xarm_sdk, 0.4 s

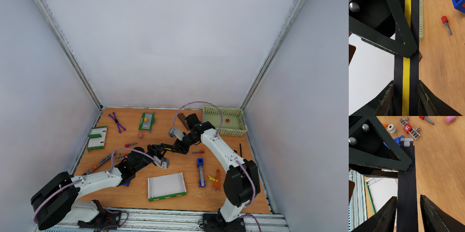R 304 -51 185, -7 68 -73, 91 -26 -33, 31. L 309 -1 182, 67 -69 -25, -35 0 -94, 27. Camera -51 -64 895, 63 2 -77, 3 -100 0
right.set_servo_cartesian([304.2, -50.9, 185.1, -155.8, -36.5, 59.1])
right.set_gripper_position(285)
left.set_servo_cartesian([309.4, -0.9, 182.1, -105.1, -14.4, -132.0])
left.set_gripper_position(245)

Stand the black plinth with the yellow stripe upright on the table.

right.set_servo_cartesian([303.2, -50.0, 185.9, -155.3, -36.6, 59.0])
right.set_gripper_position(0)
left.set_servo_cartesian([310.0, -0.4, 182.3, -105.1, -14.3, -131.8])
left.set_gripper_position(0)
